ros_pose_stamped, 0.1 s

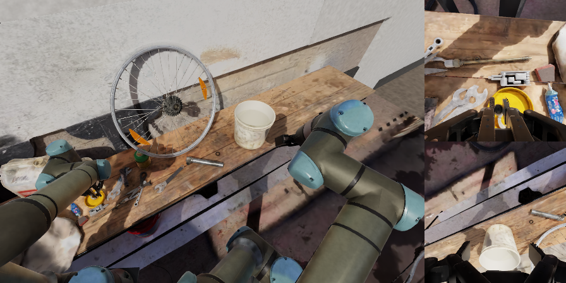R 370 -357 420, 48 -1 -88, -1 100 -2, 87. L 378 461 59, -14 -10 -98, -55 84 0, 15. Camera -71 -55 980, 63 -3 -77, -4 -100 1
right_pose: {position: {x: 0.3698, y: -0.3570, z: 0.4202}, orientation: {x: -0.009, y: 0.969, z: -0.006, w: 0.248}}
right_gripper: {position: 0.0873}
left_pose: {position: {x: 0.3780, y: 0.4607, z: 0.0593}, orientation: {x: 0.283, y: -0.955, z: 0.026, w: 0.083}}
left_gripper: {position: 0.0146}

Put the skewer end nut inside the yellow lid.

left_pose: {position: {x: 0.3804, y: 0.4602, z: 0.0370}, orientation: {x: 0.284, y: -0.955, z: 0.023, w: 0.085}}
left_gripper: {position: 0.0000}
